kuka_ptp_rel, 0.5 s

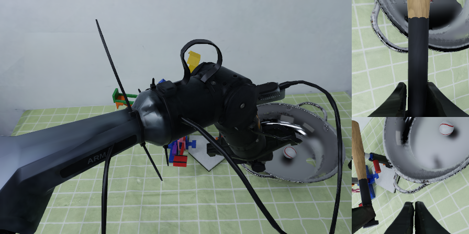R joints -9 37 -39 23 57 24, 196 -253 245, 67 23 -71, -39 -70 -60, 0. L joints -56 109 -98 -5 55 -49, 256 -120 186, 19 -41 -89, -15 -91 38, 15. Camera 13 14 547, 71 4 -70, 0 -100 -7

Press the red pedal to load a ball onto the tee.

L: PTP_REL {A1 -3.25, A2 -12.10, A3 16.36, A4 1.74, A5 -4.44, A6 -3.63}
L: GRIP(0.0)
